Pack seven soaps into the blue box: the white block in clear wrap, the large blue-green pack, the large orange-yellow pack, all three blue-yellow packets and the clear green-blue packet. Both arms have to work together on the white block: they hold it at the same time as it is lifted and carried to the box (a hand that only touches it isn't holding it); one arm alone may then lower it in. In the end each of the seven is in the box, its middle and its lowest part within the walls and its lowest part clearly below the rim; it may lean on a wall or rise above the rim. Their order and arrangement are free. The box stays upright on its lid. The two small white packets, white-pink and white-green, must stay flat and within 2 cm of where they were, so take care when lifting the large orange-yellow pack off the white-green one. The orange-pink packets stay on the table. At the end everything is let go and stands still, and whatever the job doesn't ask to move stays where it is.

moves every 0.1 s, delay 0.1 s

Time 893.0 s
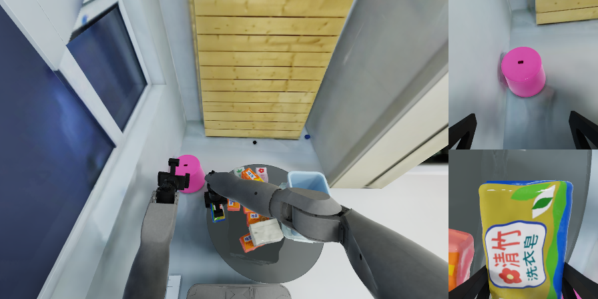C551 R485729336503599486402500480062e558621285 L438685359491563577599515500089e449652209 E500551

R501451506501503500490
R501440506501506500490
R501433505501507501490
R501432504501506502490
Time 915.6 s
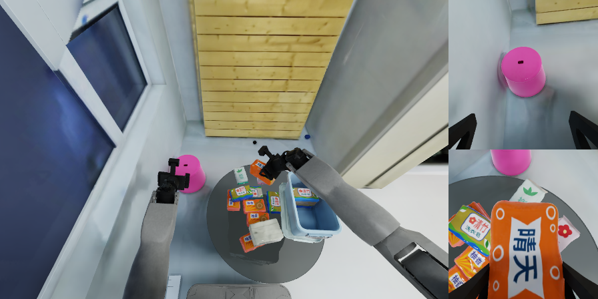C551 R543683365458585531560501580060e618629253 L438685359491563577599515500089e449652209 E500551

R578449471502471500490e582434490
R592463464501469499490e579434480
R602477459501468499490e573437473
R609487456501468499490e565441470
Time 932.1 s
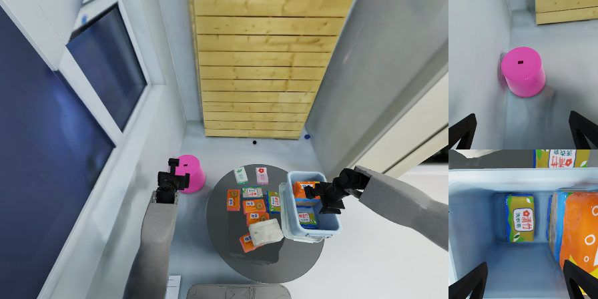C551 R591683324485599500504500600073e656599236 L438685359491563577599515500089e449652209 E500551

R436503542501498504500e457540539
R437513544501498504500e450541540
R434522544501498504500e445539541
R437531543501499504500e442537540
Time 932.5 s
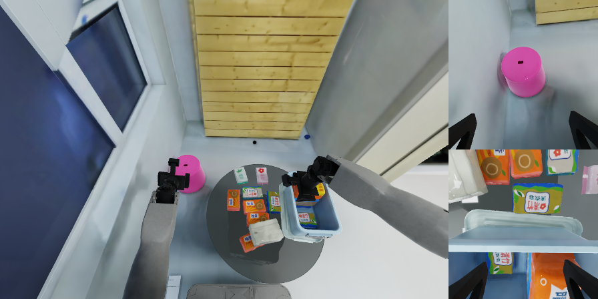C551 R572686337481598501502500600073e642611249 L438685359491563577599515500089e449652209 E500551

R450525532501498503500e454527530
R452528532501498503500e452525529
R466520522
R468522522
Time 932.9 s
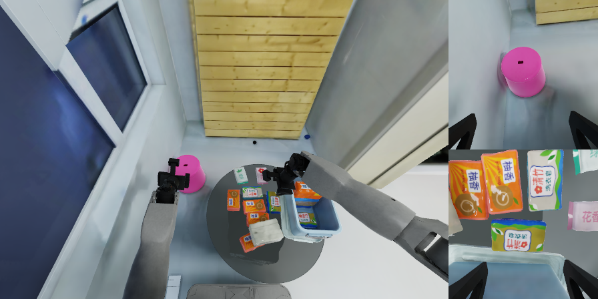C551 R554696347478597500500500600073e626620259 L438685359491563577599515500089e449652209 E500551

R481514515
R476521522501500501500
R477513515
R478521515
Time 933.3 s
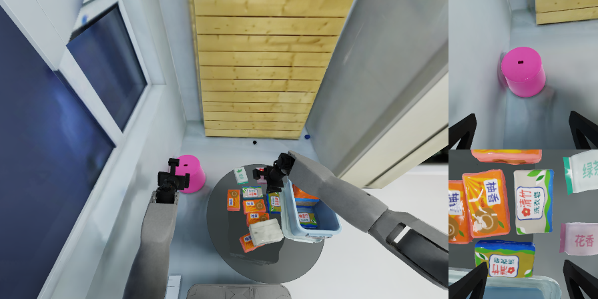C551 R546704354477597500500500600073e615624264 L438685359491563577599515500089e449652209 E500551

R475525512501499502500
R483533510
R485533503
R490526501
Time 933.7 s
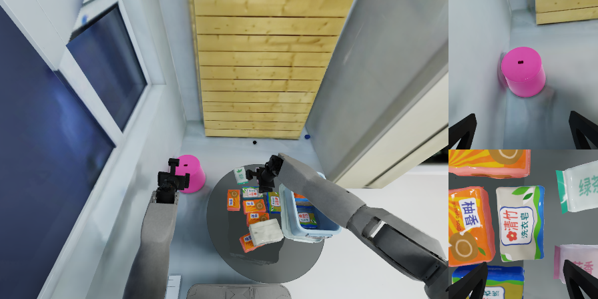C551 R539714358475597501499499600073e605628268 L438685359491563577599515500089e449652209 E500551

R494519502
R496514501
R497512502
R498507501
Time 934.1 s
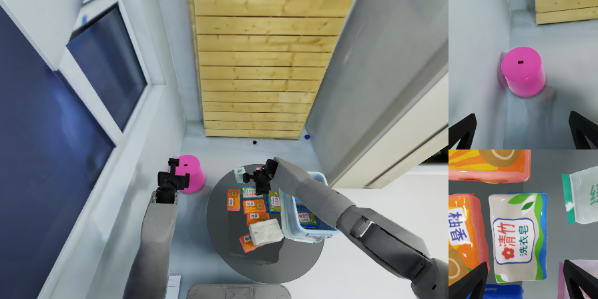C551 R537721358475597501499499600073e599629269 L438685359491563577599515500089e449652209 E500551

R498503500
hold
R500500502
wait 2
R498503501500498500507
R498506499500497500507
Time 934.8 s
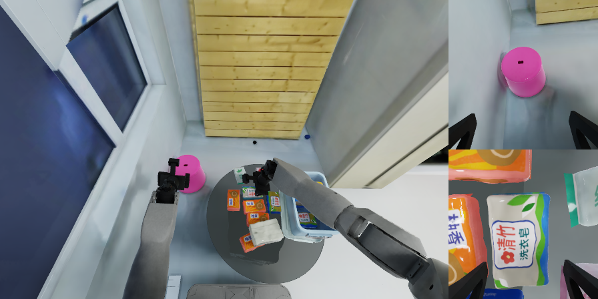C551 R537722358475597501499499600074e598630269 L438685359491563577599515500089e449652209 E500551

R496511498500498500505
R496513499
R496514500
R495515500
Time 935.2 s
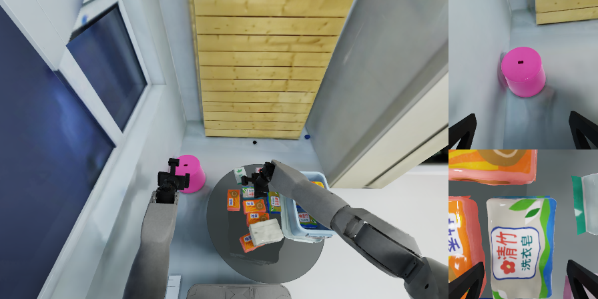C551 R535726358475597500497499600080e595630269 L438685359491563577599515500089e449652209 E500551

R496513500
R497511500
R498507498500500500463
R500505497500500500463
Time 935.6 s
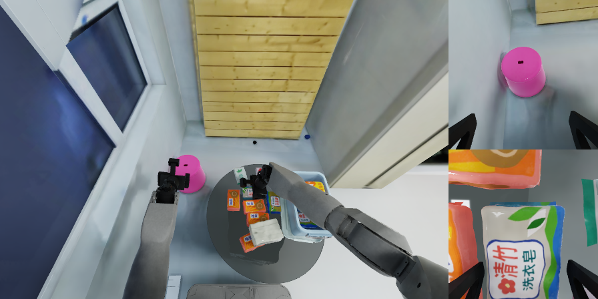C551 R534731357475597500497499600073e592631269 L438685359491563577599515500089e449652209 E500551

R500502498500500500476
R501502499500500500481
R501502499500500500481
R501502499500500500481
R501502499
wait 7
R500494500
R500486501
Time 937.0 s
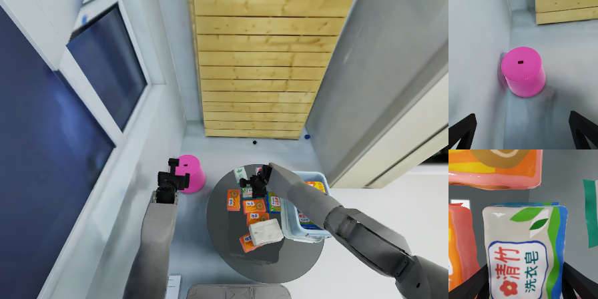C551 R533731357475597500496499600062e592631269 L438685359491563577599515500089e449652209 E500551

R501475504
R502467507
R505458510
R508454508
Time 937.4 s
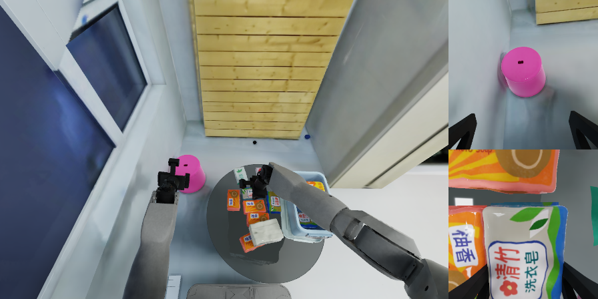C551 R533725354476597498495500600062e597631268 L438685359491563577599515500089e449652209 E500551

R516446500
R523438494501502500490
R529432492
R531431492
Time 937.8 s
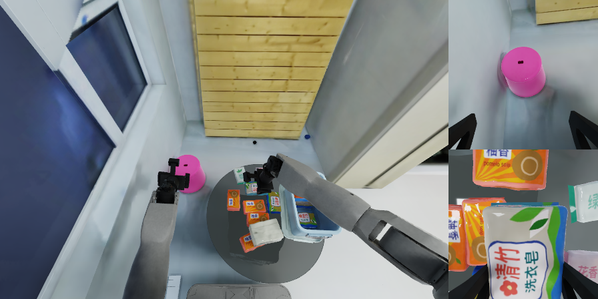C551 R538704352475597499496500600062e611626265 L438685359491563577599515500089e449652209 E500551

R536436486500502499490
R539440483
R551457476501502499490
R560472469501503499490
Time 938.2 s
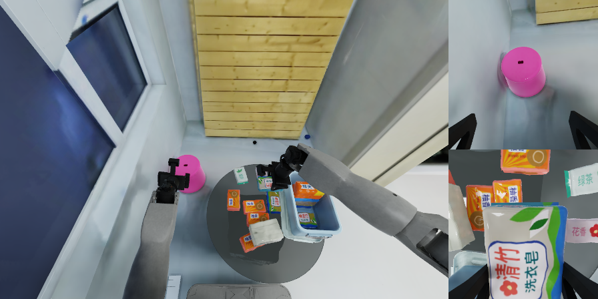C551 R550681345475597500497500600062e629617259 L438685359491563577599515500089e449652209 E500551

R566489462500504499490e550478451
R570498456499503499490e549475446
R569506454499503499490e546472446
R570509456e543466448
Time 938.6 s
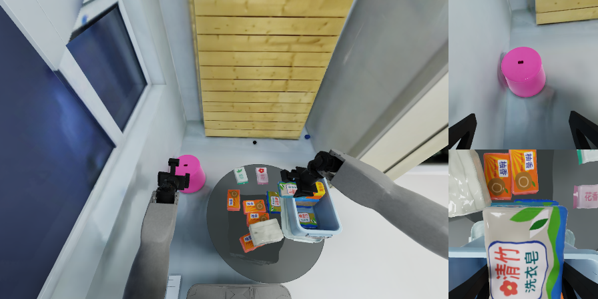C551 R571677333475597501501499600062e646609244 L438685359491563577599515500089e449652209 E500551

R562509463e535467457
R552509469499502499490e528470466
R534506479
R518503489
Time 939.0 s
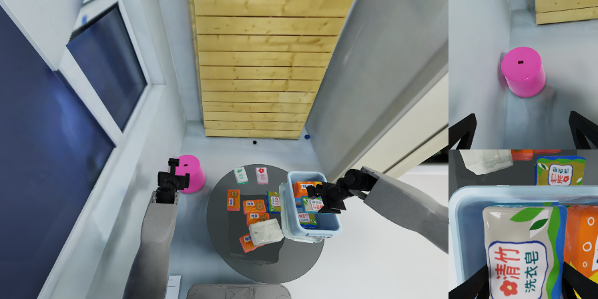C551 R593681319476597501504500600062e658599230 L438685359491563577599515500089e449652209 E500551

R505498499
R501496503
R500495504
R500494505
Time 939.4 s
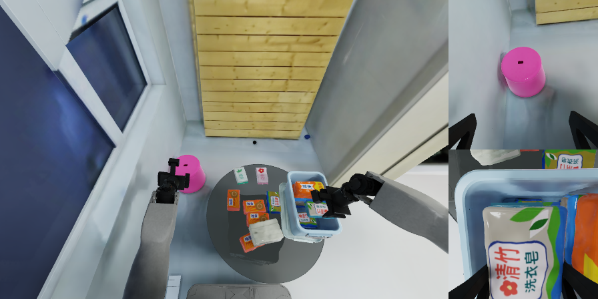C551 R595683317476597500504501600062e659597227 L438685359491563577599515500089e449652209 E500551

R500494505
R500496504
R500498503
hold
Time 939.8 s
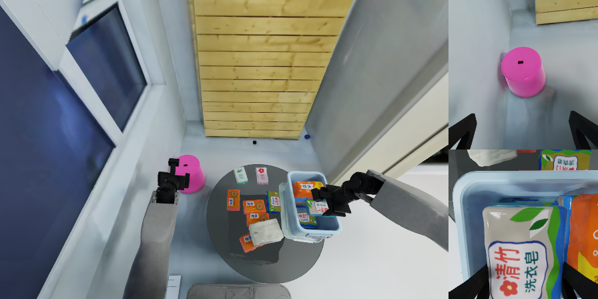C551 R595681318476597501504500600062e659596228 L438685359491563577599515500089e449652209 E500551

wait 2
R500507500
R500513500
R500527499
R498539499
R497546499
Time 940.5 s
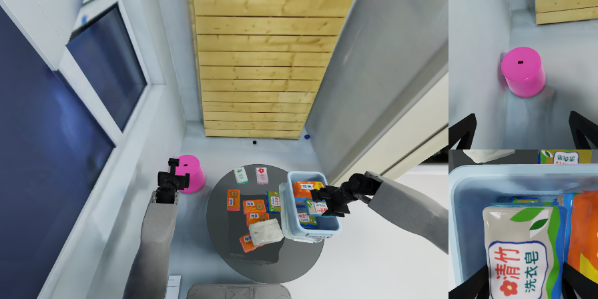C551 R596686319476597502504499600062e658599228 L438685359491563577599515500089e449652209 E500551

R496547498
R496547498
R496547498
R497542499
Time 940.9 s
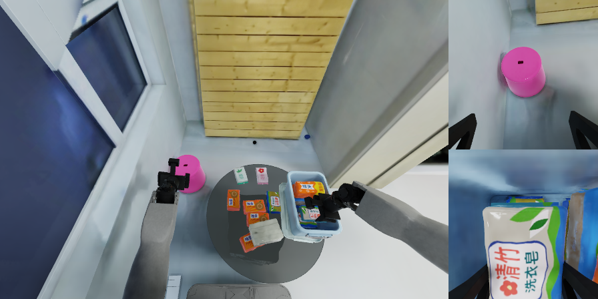C551 R596704318476597501504500600062e652607229 L438685359491563577599515500089e449652209 E500551

R497537500
R497528500
R498523499
R497516500
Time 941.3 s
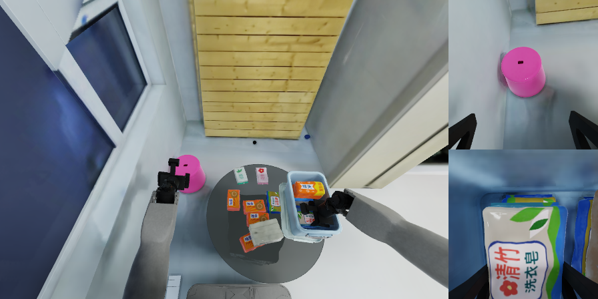C551 R596717318476597501504500600062e647613229 L438685359491563577599515500089e449652209 E500551

R498513501
R498508500501500500514
R498505501501500500512
R499503500500500500511
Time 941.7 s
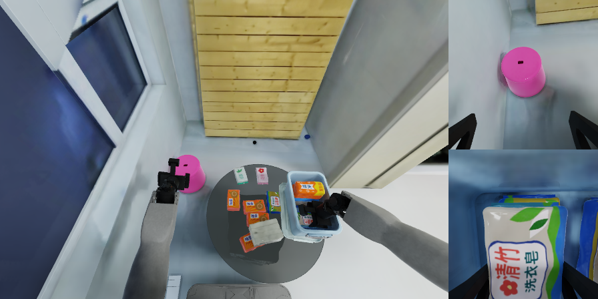C551 R595720318476597501505500600067e646615230 L438685359491563577599515500089e449652209 E500551

R499504498
R498504498
R498504498
R499504498
R501503498
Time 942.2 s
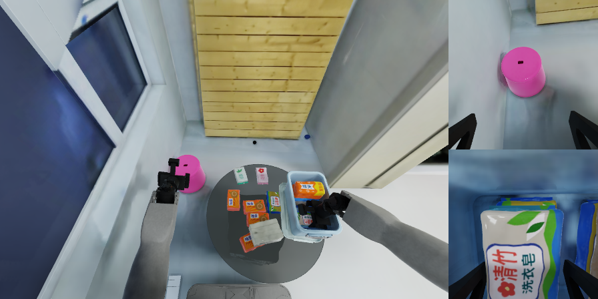C551 R595720319476597502505499600073e646615230 L438685359491563577599515500089e449652209 E500551

R501502499
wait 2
R500495500
R500488500
R499476499
R503466500
R504450500500497500500
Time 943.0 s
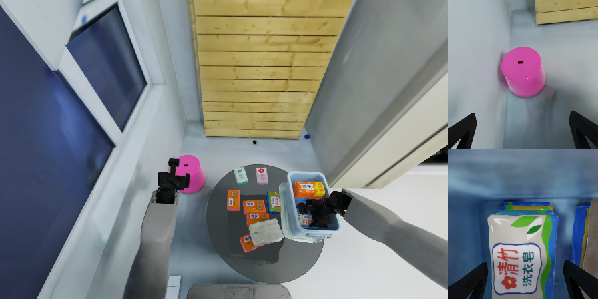C551 R594714319475597502504499600073e648613229 L438685359491563577599515500089e449652209 E500551

R504438500499494499500
R501434502499491499500
R500434508501490499500
R494450511500489499512
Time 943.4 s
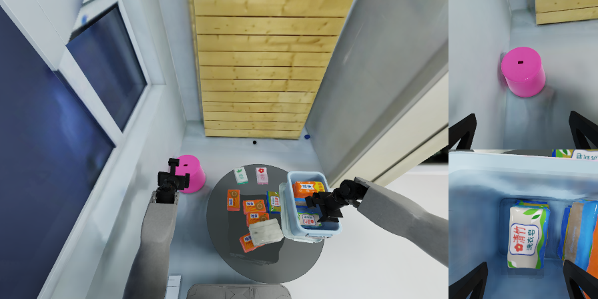C551 R594692318476597497495502600073e655603230 L438685359491563577599515500089e449652209 E500551

R489466511499489499512
R480478520499481498508
R471483522498473498500
R459490532497466498500
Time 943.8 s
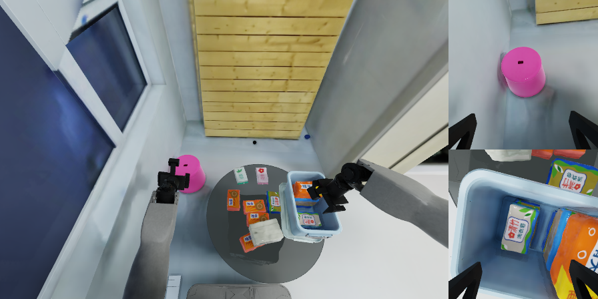C551 R591679322481598490474505596085e654600237 L438685359491563577599515500089e449652209 E500551

R452491544499463498500
R447494550499460497500e448523568
R442494552499458496500e444515573
R441496551499456494500e441508574
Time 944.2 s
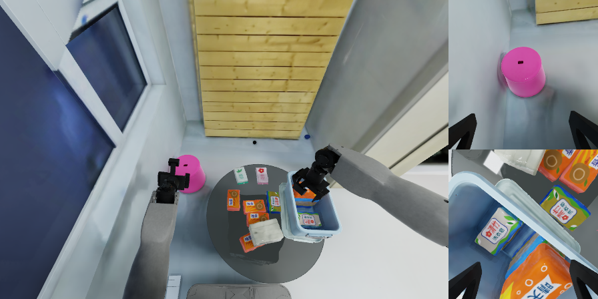C551 R577678332491598480436510577085e642607255 L438685359491563577599515500089e449652209 E500551

R440496554500453494500e438500574
R448500549501456494500e445494565
R455504543502459494500e452490556
R465515534502469496500e459492543
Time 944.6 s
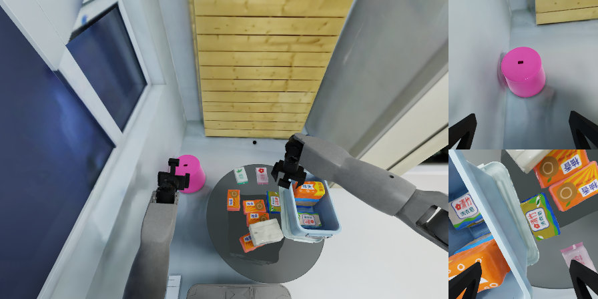C551 R562680345507597478409516539085e626608273 L438685359491563577599515500089e449652209 E500551

R473523527502480498500e466496531
R485541516501488499500
R495559506500490498500
R501567497499492498500
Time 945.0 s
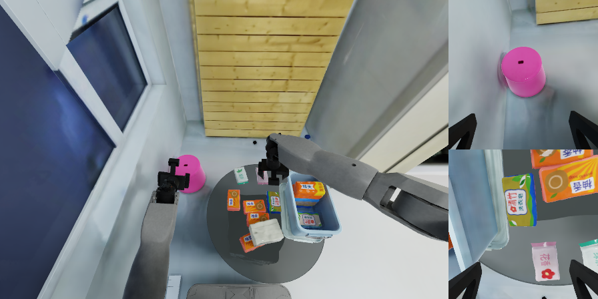C551 R553691355516598485402518513085e613608284 L438685359491563577599515500089e449652209 E500551

R502565491499493498500e477515500
R504549492499496499500e485509501
R510535495
R509520502
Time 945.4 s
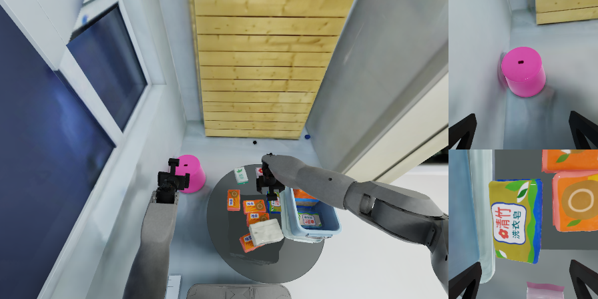C551 R555716350520597484402521504085e605614283 L438685359491563577599515500089e449652209 E500551

R508517499
R504515497
R500513496e497498504
R498509496e499496505
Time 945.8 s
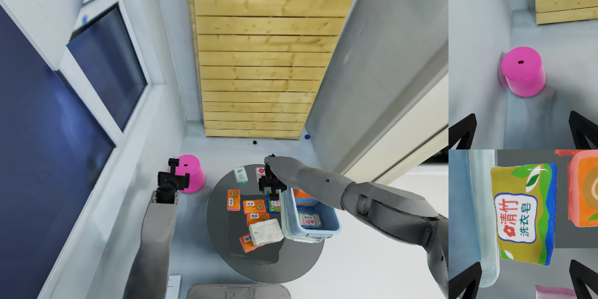C551 R559721352520597486402521505085e604615283 L438685359491563577599515500089e449652209 E500551

R499502501
R498497506
R499498505
R499500501
